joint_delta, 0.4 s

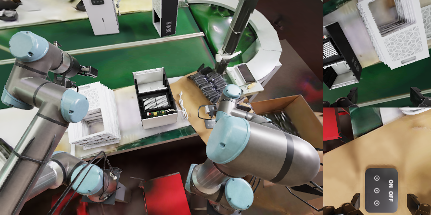R joints 74 -87 136 -139 -90 65, 403 -280 31, 0 0 -100, 99 15 0, 80. L joints 72 -126 113 -104 -82 -15, 376 360 412, 47 -1 -89, 2 100 0, 88. Camera -91 6 1000, 50 3 -87, 9 -100 1

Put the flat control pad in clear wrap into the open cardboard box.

R511520517462500511501
